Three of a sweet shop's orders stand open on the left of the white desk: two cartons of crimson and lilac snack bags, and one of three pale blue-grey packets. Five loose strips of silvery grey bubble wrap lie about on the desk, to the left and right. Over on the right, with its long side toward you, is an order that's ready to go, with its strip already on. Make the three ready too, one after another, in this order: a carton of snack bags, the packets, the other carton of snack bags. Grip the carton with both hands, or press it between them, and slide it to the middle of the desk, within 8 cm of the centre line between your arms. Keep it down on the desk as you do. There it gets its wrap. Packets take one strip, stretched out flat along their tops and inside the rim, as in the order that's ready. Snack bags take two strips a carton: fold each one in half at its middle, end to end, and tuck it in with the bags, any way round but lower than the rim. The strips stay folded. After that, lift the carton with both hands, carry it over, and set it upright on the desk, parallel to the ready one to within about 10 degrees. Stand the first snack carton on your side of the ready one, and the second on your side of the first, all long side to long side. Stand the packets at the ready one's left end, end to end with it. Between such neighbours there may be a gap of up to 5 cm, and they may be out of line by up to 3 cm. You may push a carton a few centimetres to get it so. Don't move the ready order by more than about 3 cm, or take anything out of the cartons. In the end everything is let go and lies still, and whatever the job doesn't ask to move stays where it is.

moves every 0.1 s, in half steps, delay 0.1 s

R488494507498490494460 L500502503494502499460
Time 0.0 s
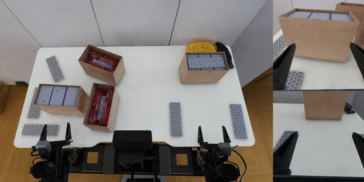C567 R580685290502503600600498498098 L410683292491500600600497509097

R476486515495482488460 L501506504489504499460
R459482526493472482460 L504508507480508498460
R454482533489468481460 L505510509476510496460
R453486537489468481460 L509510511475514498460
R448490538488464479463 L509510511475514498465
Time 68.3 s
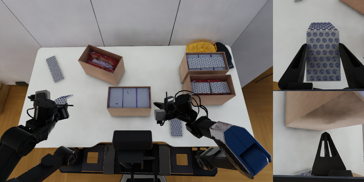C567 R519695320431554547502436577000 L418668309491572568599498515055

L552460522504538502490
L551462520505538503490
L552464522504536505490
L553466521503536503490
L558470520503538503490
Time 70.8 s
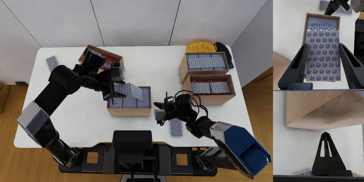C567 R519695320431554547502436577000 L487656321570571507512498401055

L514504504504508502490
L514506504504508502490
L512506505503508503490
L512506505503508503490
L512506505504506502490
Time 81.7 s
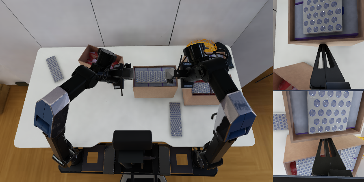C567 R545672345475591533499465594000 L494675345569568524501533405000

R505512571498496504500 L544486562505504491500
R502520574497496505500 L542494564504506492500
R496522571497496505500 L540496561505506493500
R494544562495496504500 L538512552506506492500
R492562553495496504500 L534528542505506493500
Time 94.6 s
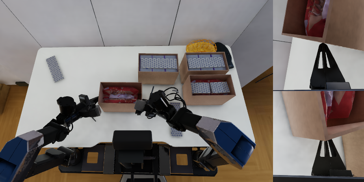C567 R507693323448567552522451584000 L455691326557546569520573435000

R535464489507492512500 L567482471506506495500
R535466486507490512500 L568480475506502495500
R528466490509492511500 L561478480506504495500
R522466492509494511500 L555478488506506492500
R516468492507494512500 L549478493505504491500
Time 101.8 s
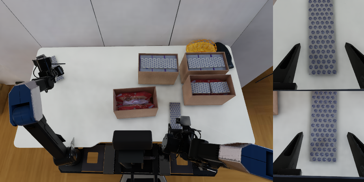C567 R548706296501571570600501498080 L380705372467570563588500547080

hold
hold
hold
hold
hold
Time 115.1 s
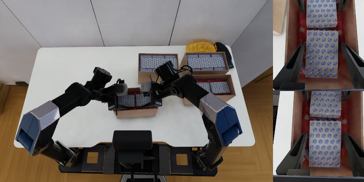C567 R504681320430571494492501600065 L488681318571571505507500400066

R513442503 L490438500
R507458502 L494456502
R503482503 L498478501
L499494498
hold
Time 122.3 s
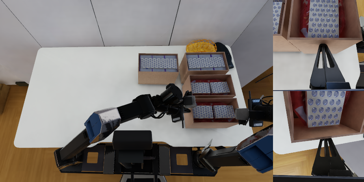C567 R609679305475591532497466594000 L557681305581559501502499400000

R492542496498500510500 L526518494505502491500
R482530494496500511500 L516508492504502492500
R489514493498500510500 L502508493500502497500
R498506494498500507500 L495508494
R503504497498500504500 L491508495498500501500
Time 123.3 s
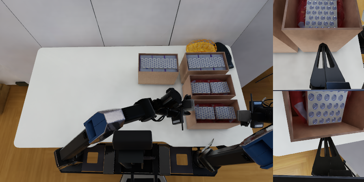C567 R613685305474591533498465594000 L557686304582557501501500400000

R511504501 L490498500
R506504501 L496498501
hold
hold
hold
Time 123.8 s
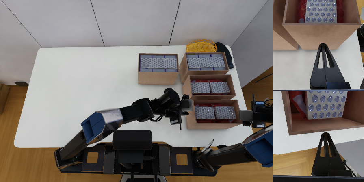C567 R615685306474591533498465594000 L556686304582557501502499400000

R507500499500500500540 L490482500500500500540
R516500500500500500540 L482468500500500500540
R521502501500500500540 L474456500500500500540
R521502501498500501540 L476454502502500499540
R518502500498500501540 L478462502502500499540
R513502500498500501540 L487478500500500500538
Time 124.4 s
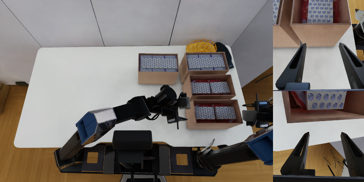C567 R619685306473591533498465594073 L551678304582557501501500400076

R510504500500502500524 L490484500500500500521
R510502500500500500510 L490484500500500500508
R510502500 L490482500
R510502500 L490482500
R507502499 L492484499
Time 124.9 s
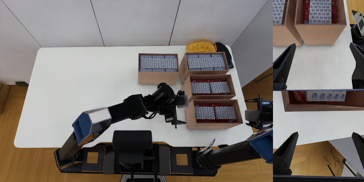C567 R621685306473590533498465594097 L549675304582557501501500400096

R508502501 L490486500
R508502501 L491486502
R507502499 L494490502
R502502499 L498494501
hold
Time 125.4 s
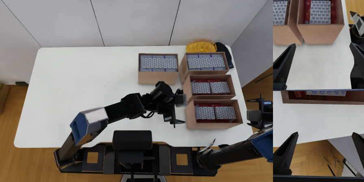C567 R623685306473590533498465594097 L547673304582557501501500400096

hold
hold
hold
hold
hold
hold
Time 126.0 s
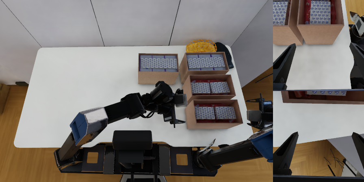C567 R623685306473590533498465594097 L547672304582557501501500400096

hold
hold
hold
hold
hold
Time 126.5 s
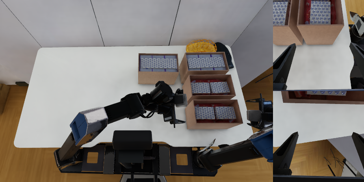C567 R623685306473590533498465594097 L547672304582557501501500400096

hold
hold
hold
hold
hold
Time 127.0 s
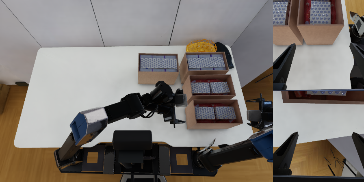C567 R623685306473590533498465594097 L547672304582557501501500400096

done
